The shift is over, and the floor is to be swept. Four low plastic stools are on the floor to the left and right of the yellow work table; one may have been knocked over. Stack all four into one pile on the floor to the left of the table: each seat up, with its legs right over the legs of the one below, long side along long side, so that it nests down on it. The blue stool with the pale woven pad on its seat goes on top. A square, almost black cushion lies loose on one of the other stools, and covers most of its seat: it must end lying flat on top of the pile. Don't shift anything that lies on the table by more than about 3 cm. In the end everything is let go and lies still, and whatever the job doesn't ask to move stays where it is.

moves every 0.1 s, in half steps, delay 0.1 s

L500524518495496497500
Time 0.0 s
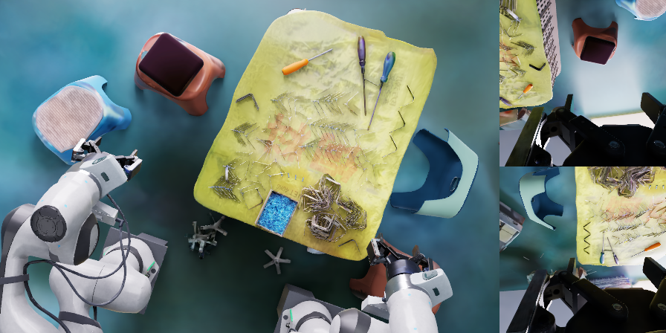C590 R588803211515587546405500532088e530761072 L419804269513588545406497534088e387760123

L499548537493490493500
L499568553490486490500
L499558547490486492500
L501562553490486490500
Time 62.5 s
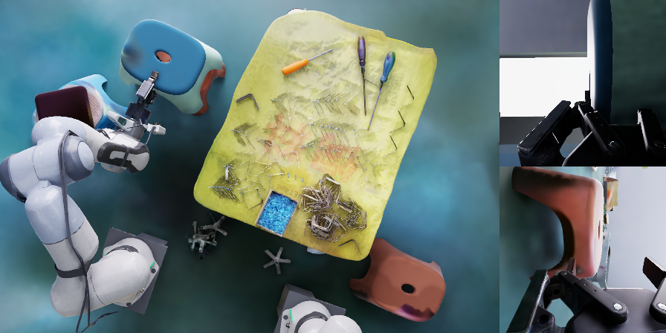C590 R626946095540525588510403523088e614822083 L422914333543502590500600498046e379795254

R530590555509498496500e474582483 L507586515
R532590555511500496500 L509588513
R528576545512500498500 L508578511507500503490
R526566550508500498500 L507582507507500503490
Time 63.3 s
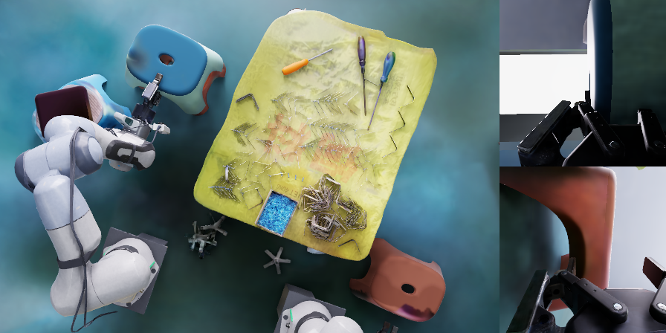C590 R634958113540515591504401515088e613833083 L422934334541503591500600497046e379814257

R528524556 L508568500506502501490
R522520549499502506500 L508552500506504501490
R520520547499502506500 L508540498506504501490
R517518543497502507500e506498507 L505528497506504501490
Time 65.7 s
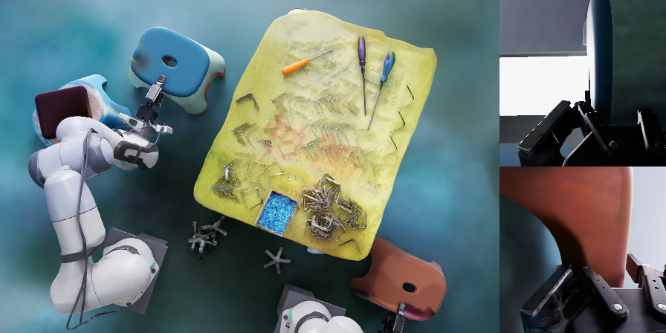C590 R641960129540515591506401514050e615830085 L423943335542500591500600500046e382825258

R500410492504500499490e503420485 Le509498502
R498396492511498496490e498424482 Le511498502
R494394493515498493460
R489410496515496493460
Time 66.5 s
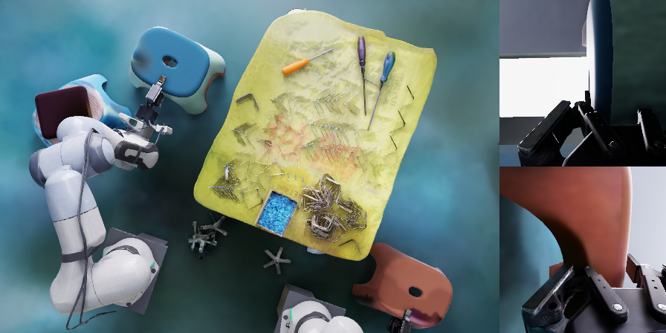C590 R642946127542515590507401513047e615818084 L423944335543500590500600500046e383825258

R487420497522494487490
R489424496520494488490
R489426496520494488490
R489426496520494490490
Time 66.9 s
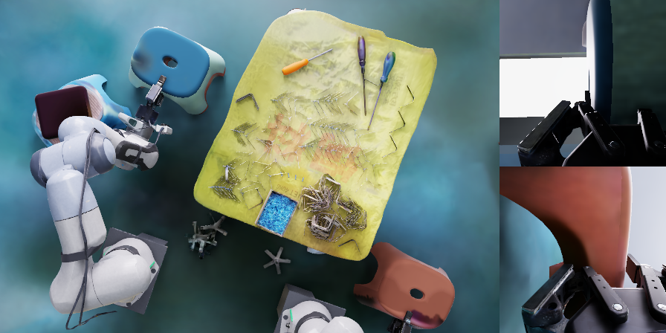C590 R642942127542511590505401509047e614817082 L423944335543500590500600500046e383825258

R487426497520494490490
R487432497518494490490
R487438497518494490490
R487444497516494491490
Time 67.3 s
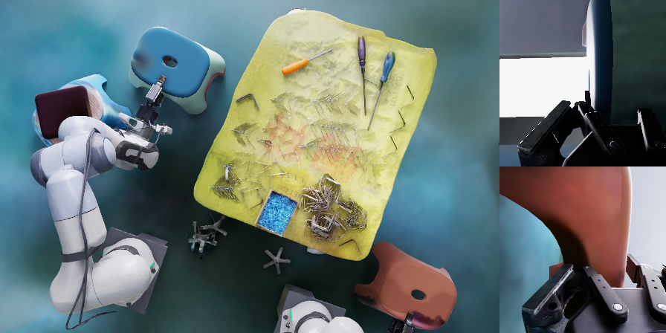C590 R642939127542508590504400507047e614816082 L423944335543501590500600500046e383825258

R487446497516496491490
R487448497514496491490
R487448497514496491490
R491452496513496493490
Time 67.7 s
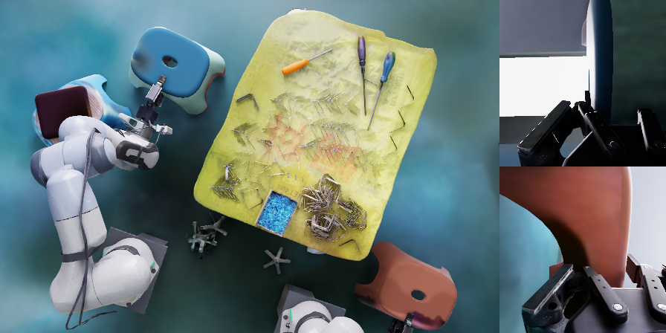C590 R641938127541506591503400505047e614815081 L423944334542501591500600499046e384825258

R495464497511498494490
R498476500507498496490
R501490504
R499500506
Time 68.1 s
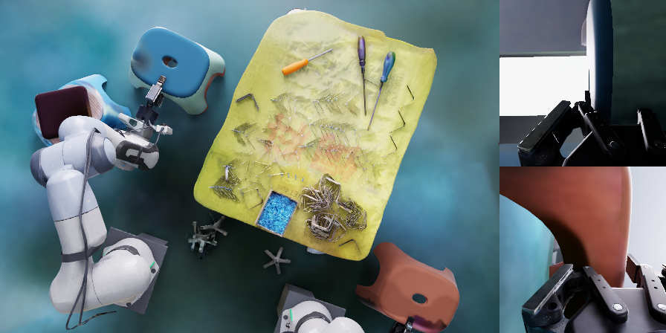C590 R640932126541500591500400500047e613814080 L423944334542501591500600499046e384825258

R499504504
R501504504
R501504504
R501504504
R501504504
R501504504
R500504502
R500504500
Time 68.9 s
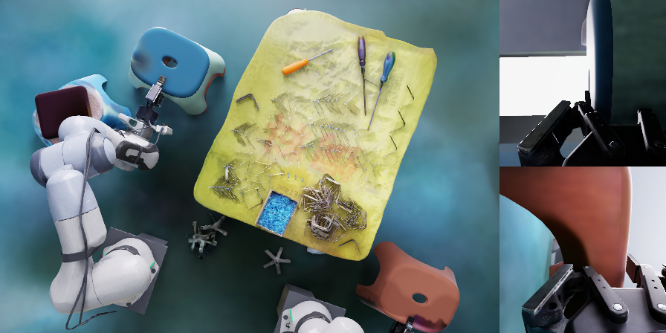C590 R640932127540500592500400500047e613814080 L423944334542501591500600499046e383824258

R500504500
R500504498
R500504498
R500504498
R500504498
R500504498
R500504498 L502498502
R503474504 L502498502502500500514
R504444507500498500490 L504498501502500500512
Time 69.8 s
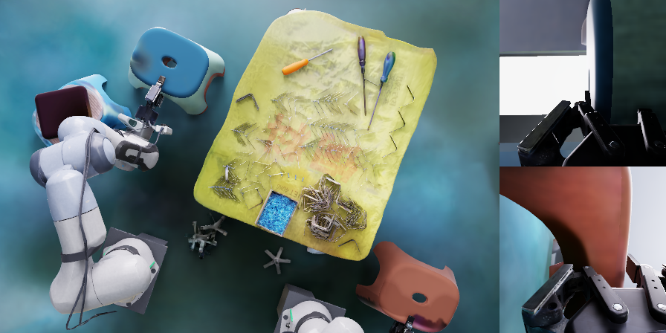C590 R640932127540500592500400500047e613813081 L423944334542501591500600499046e383824258

R505416513500496500490 L504498501502500500512
R505416513 L504498501502502502508
R503402516498494500490 L506506499
R501394516496494501490 L508508498
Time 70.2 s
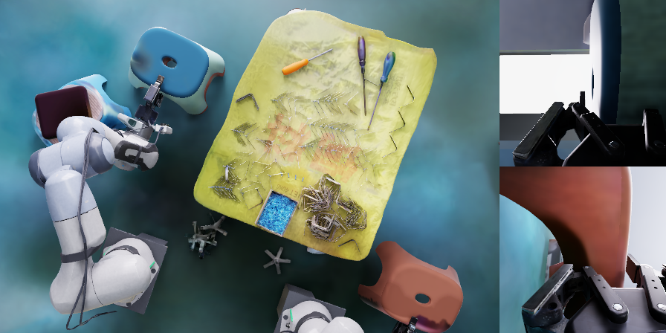C590 R641924128539499592500400499047e613807082 L422942335541500591501600500058e383824258

R500384518498494500490 L506508499
R497404515 L506508499
R497400517498494500490 L504508499
R495398517 L504508499
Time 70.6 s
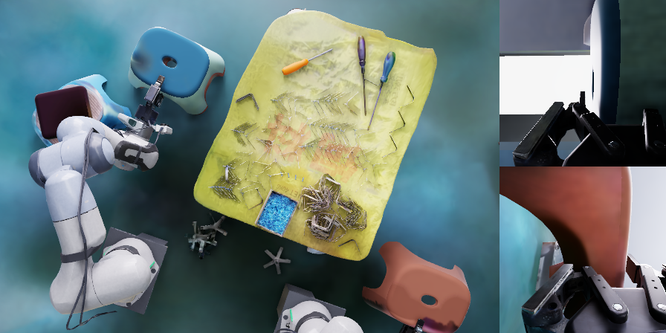C590 R642913130537499593500400499047e613797085 L423942335542500591501600500058e383824258

R496390519498494500490 L502508500
R497408515 L502508500
R497404515 L502504500498500500510
R497400515496496501490 L502500502500500500510
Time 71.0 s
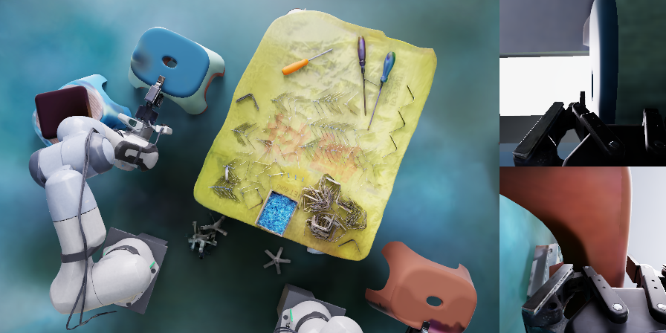C590 R643902132535499594500400499047e611786088 L423943334542500591500600500058e383824258

R497392517498494500490 L500494502500500500510
R497408513 L500494502
R499404515 L497494495
R499400515496496499490 L494494489
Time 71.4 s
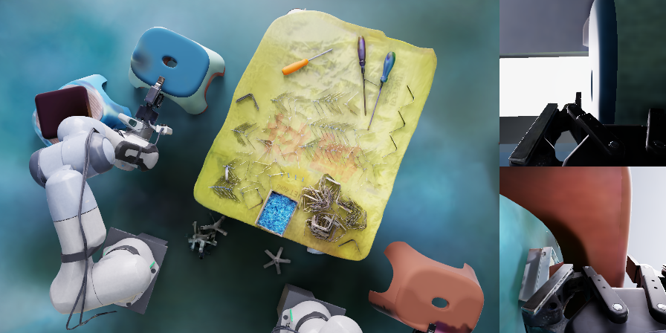C590 R643890134532499595501400499047e608775092 L423943334543500590500600500068e383824258

R499392516 L490492482e504488501
R498408513498496498490 L490492482e504488501
R498404513498496498490 L488490472
R498400513498496498490 L487488466
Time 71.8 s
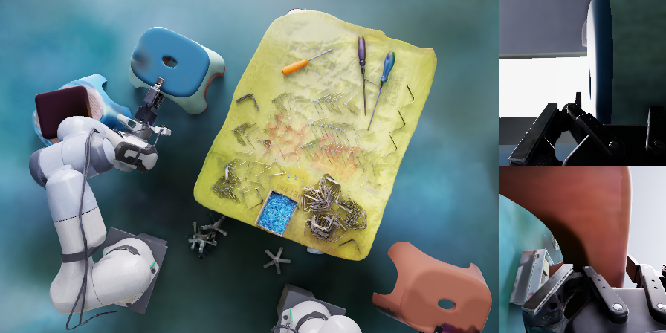C590 R644877136530499595500400499047e602764097 L422943333543501590499600500068e383824258

R499392515498496498490 L481488459
R500410512 L484488462
R500406512496496499490 L479488455
R500400512 L475488450
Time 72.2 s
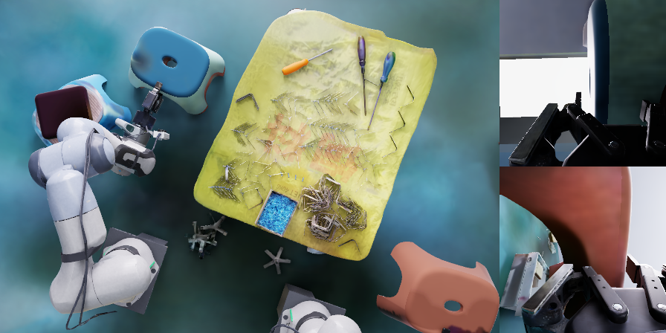C590 R644867138528499596501400498047e596756101 L421943329543500590499600500068e383824258

R501392514496496499490 L472488441
R500410510 L474484452
R498406511498496498490 L471478449
R500402512 L468476445
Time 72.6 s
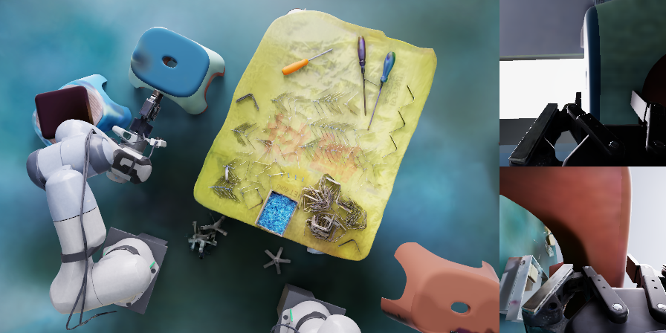C590 R645854140525499597501400499047e587748107 L418945321544501590499600499068e381824257

R500394512498496498490 L464476436
R502412510 L469476447502494498500
R501390514495496497490 L486434454502510498500
R502368520495496497490 L508390460502528498500
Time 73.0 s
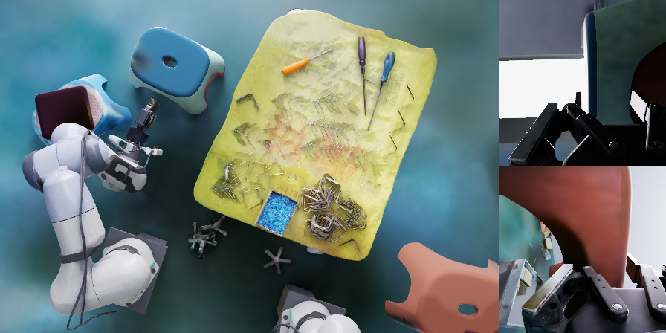C590 R645844142523499597501400499047e579743111 L415944314545501589499600499068e379823257

R495348534497490496490 L519352461502542498506
R487336546495486497490 L523330463500546498506
R469344570495480497490 L526324460496548499509
R454358587495476497490 L534326456493550497500
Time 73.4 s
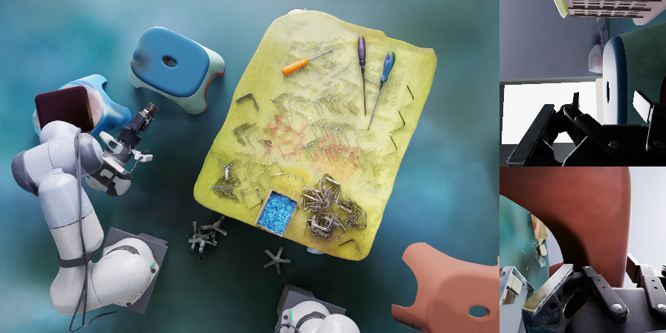C590 R645824146517498599502400498047e566737118 L418928309563499577499600503074e379810256

R447394590495474497490 L534346458493544497505
R445426589495474497490 L531368461494538499500
R447448580495476497490 L527386464494532499500
R466466554497486496490 L519422474492522500500
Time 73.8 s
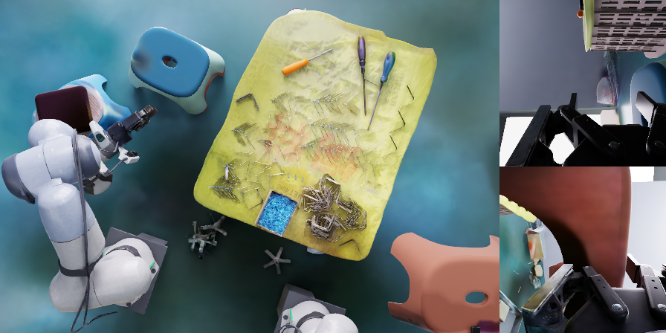C590 R636810160501499600501400499047e552735125 L422907303581499559499600503079e383790254

R466474554497486496490 L518424476492522500500
R463476557499484496490 L519420474494524499500e511424465
R455476568499480496490e462500506 L521410471494528499500e512420459
R466478554497484496490e464500503 L512424481494520499500
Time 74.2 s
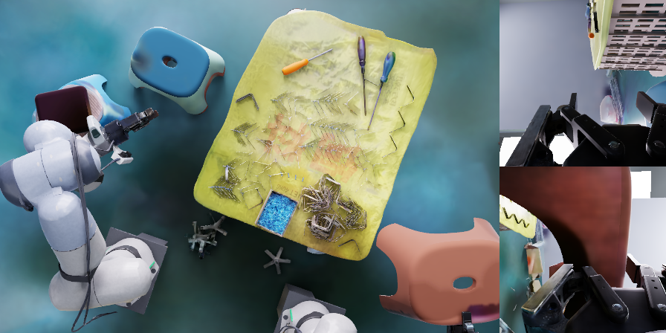C590 R629808171490499599502400499047e548734127 L426895299589499545500600503079e386779250

R463478559497482496490 L511418482494518501505
R463480559497482496490 L514414477494520501505
R456480564497482496490 L519404472494524501505
R468480552497486496490 L516420478494518501500
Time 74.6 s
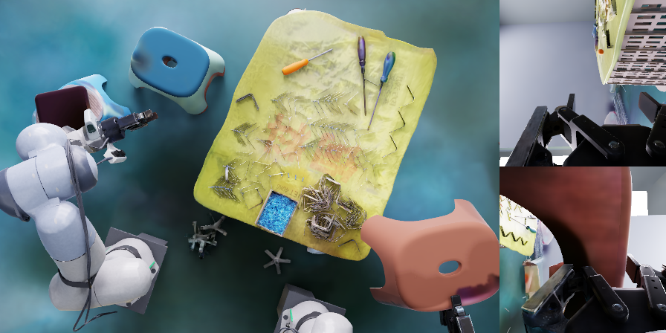C590 R622808179479499598502400499047e547734128 L428885296594499535500600502084e387772246

R465480556499486496490 L516416480494516499500
R464478563499484496490 L520412476494518499500
R458476572499482496490 L521404471494520499500
R471476559501486496490 L514418477496514499500
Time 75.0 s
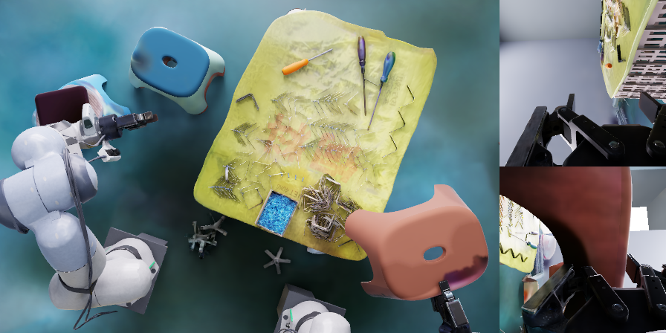C590 R614809189466500594502400501047e546734129 L431873293597500522499600502084e390763240

R472472563501486496490 L514412477496512499500
R473470569503488495490 L515406472495512497500
R467470578503484495490 L518398470495516497500
R479470566503490495490 L516414476495512497500
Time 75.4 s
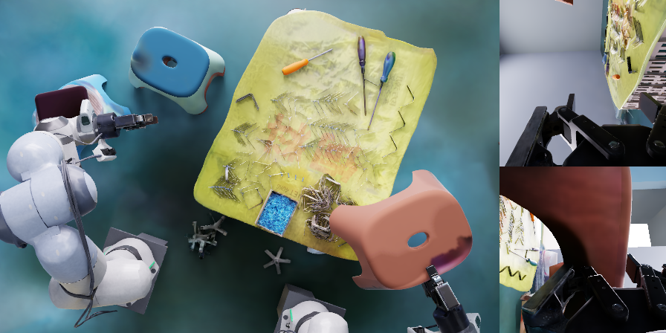C590 R606809198455501589502400502047e546734130 L433863289599501514499600502084e391756233

R477472568504488497490 L516410476495510497500
R478472572504488497490 L515406472495510497500
R474472581504486497490 L516396468495510497500
R485472568503490495490 L513414475495508497500
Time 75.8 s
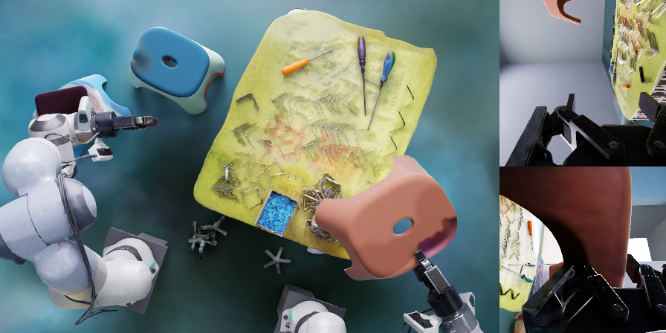C590 R599808206447500585502400501047e545734131 L434853287600501508499600502084e393751227

R484474573503488495490 L513410475496506499500
R487476578503486495490 L514406471496506499500
R484478589502484498490 L518396468495508497500
R496480578502488498490 L515412472495506497500
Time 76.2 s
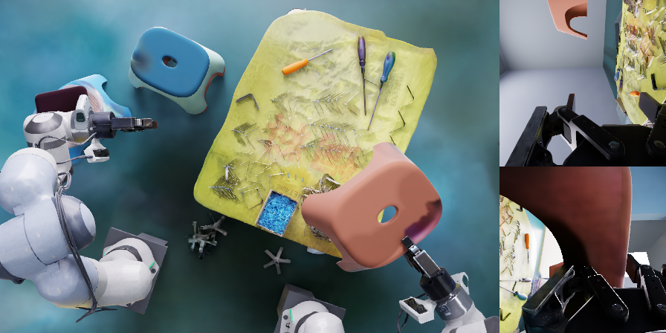C590 R590807215437501578500400501047e545734133 L437841283600501503499600502084e394744217

R494482583504488499490 L508438480
R495484587504486501490 L503464487
R489484596504484501490 L502480491
R501484584504488501490 L501486494495498497500
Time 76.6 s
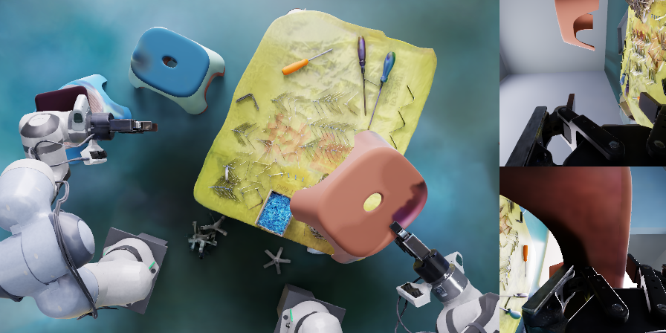C590 R584807223430502571499400502047e546734134 L437834282600501501499600502084e395741211

R498484588504486501490 L501486496
R495482593507486503490 L502486498
R489482604507482503490 L502486500
R496482591505488503490 L500488500
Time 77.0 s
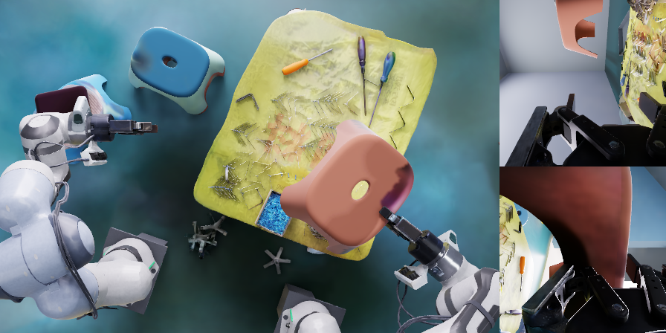C590 R576807232422503562498400502047e551735137 L438834281600500501500600500084e395741211

R493482595505486503490 L500492502
R492480600505486505490 L500496502
R485480607507484505490
R493480595507488505490
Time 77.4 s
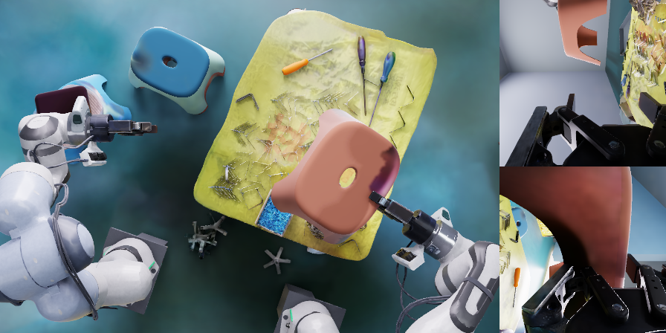C590 R570808241415503553498400503047e557736141 L438833281600500501500600500084e395741210

R489482598507486505490 L501502504
R486482601505486505490 L501502504
R479484608505482505490 L501502504
R486486593505486503490 L501502504
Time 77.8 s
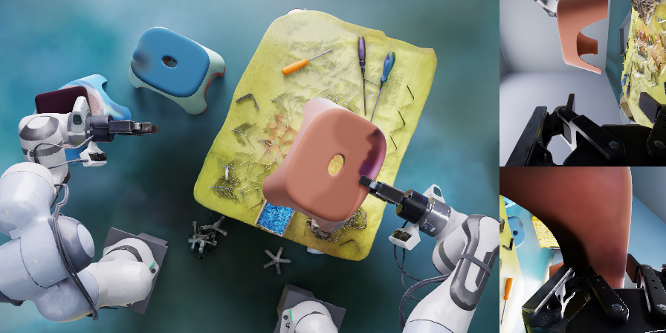C590 R563808251410502544499400502047e564738146 L438833280600500501500600500084e395740209

R480492592505484503490 L501502504
R475498589505482503490 L501502504
R466504593504480501490 L501502504
R478502582504484501490e553536559 L501502504
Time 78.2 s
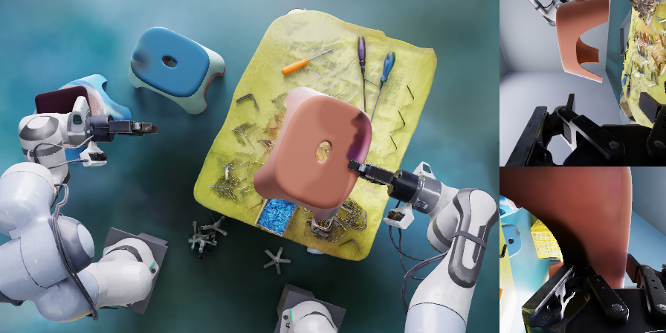C590 R557808258407501536499400502047e569740151 L438833281600500502500600500084e395740209

R472506581504484501490e550540565
R467514580504482501490
R460520582504480501490
R472514573504486501490
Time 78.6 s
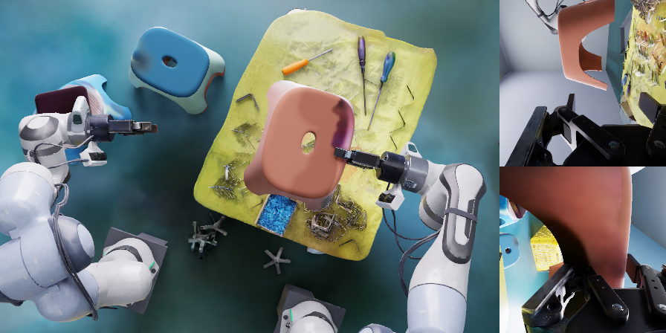C590 R549811265403501525499400502047e574744158 L438832281600500502500600500084e395740209

R470520572502486502490
R463526569502486502490
R453532569504484501490
R464522563505490503490
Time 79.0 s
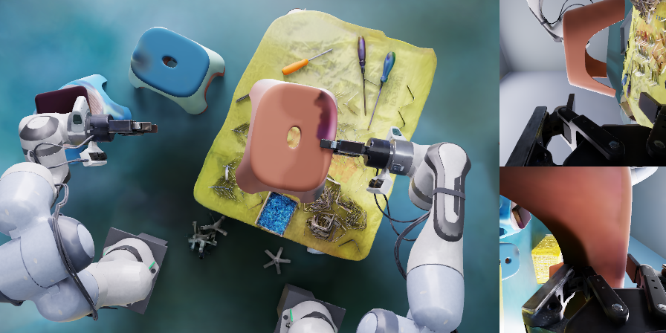C590 R541816270401501516499400502047e578749165 L438832281600500502500600500084e395740209

R459528559505490503490
R456534556505490503490
R452538553504490501490
R461530551507492503490
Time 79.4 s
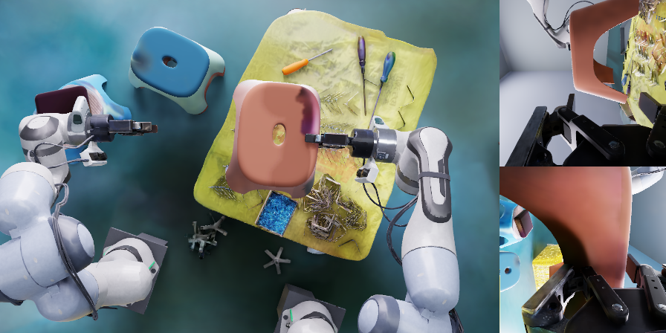C590 R531824274400501507499400503047e580755173 L438833281600500502500600500084e395741210

R465526550507494503490
R473520548509496502490
R477518546509496502490
R480514543509498502490
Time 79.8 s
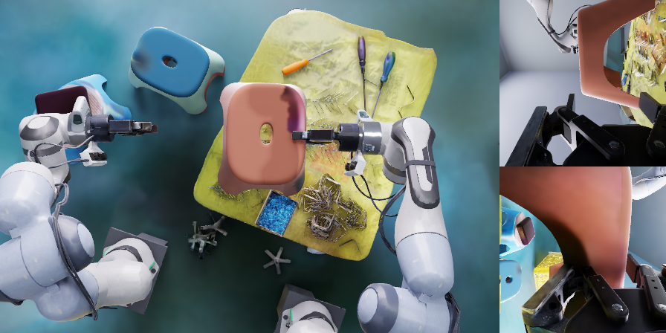C590 R525829275400501502499400504047e581759178 L438833281600500502500600500084e395741210

R484510542509500502490
R488506541509500502490
R490504541511500502490
R492502540511502502490
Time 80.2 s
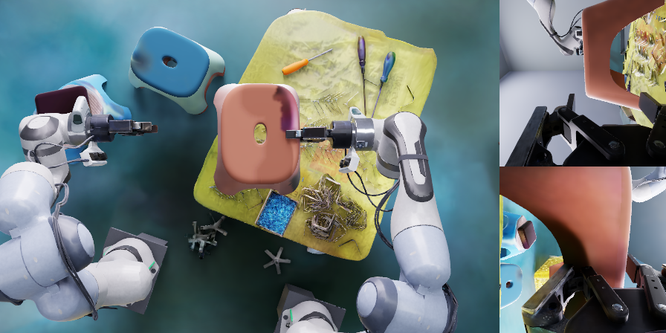C590 R521832276400501498499400504047e581761181 L438833281600500502500600500084e395741210

R492504540511502502490
R492504538509502502490
R493500538509502502490
R497496537509504502490
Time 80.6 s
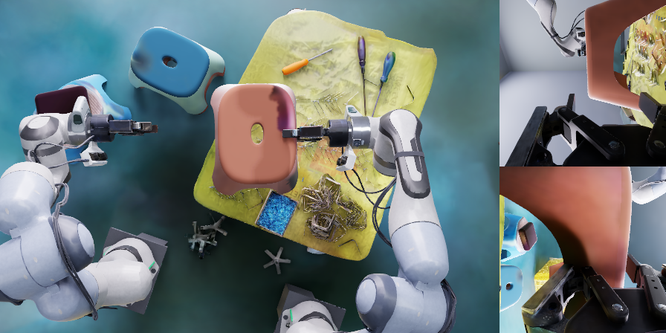C590 R519833276400501497499400504047e581763182 L438833281600500502500600500084e395741210

R502494538509504502490
R504492538511504502490
R505492536511504502490
R505492536509504502490
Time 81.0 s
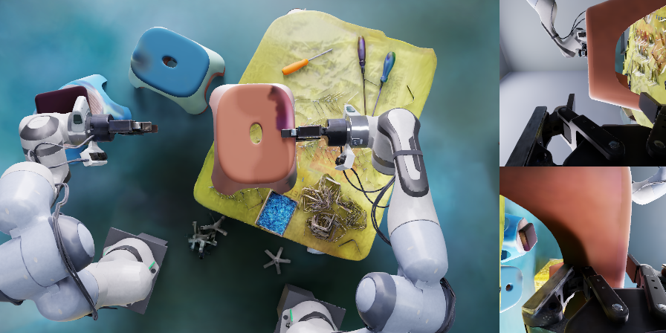C590 R519834277400501497499400503047e581764183 L438833281600500502500600500084e395741210

R504492530507504503490
R504494522505504503490
R504496511
R503498504
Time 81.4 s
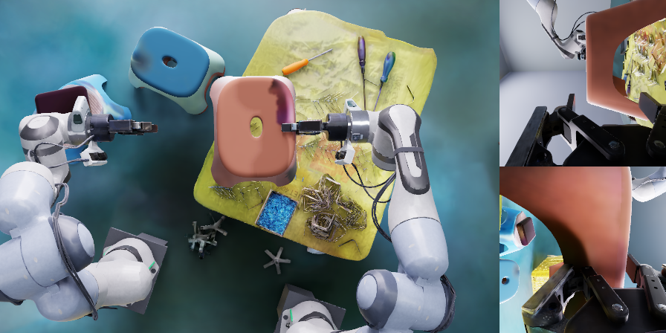C590 R519833281400500498500400500047e582765184 L438833281600500502500600500084e395741210

R502498500
R502496498
R499496496
R499498496
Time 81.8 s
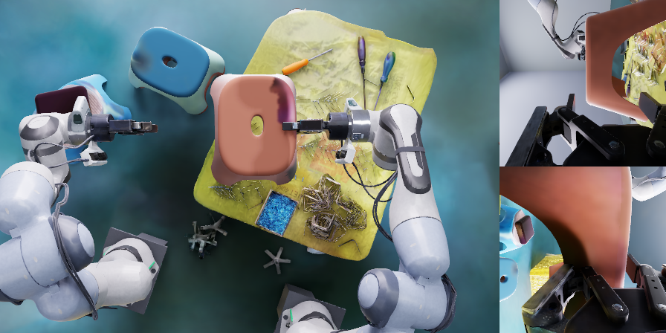C590 R519833281400500499500400500047e583766184 L438833281600500502500600500084e395741210

R497498496
R497500496
R497500496
R497500496
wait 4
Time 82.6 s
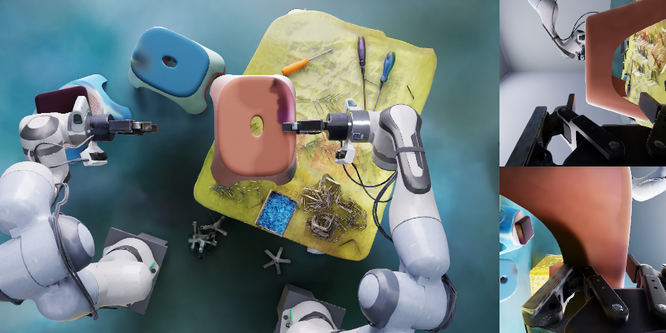C590 R519833281400499499501400500047e583766184 L438833281600500502500600500084e395741210

hold
R500496500
R500496500 L529498500
R500496500 L559496500500502502500
R500496500 L575496499
L591494494
L594490489
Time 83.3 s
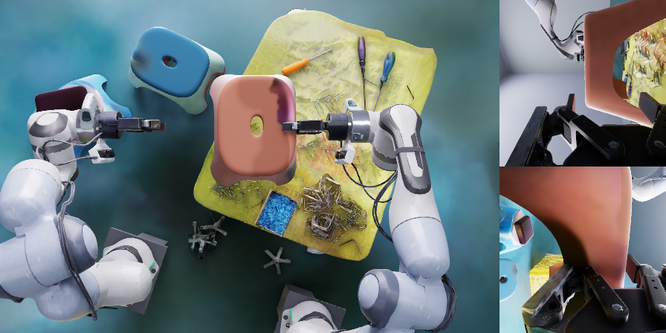C590 R519833281400499499501400500046e582766184 L447833283600500500500600501084e398741210

L585486485
L584482483499496504500
L584480483
L572478483
